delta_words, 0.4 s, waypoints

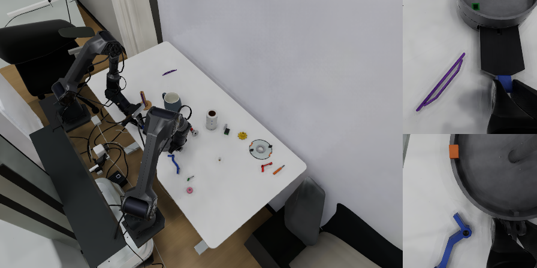R -114 1078 630, -17 98 11, 53 0 85, 22. L -303 1072 750, 51 78 -35, -55 -1 -83, 16. Camera 1095, 0 84 55, 100 0 0

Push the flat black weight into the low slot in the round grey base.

R right 0 cw 1 close 22 L right 17 near 11 tipaway 0 close 16
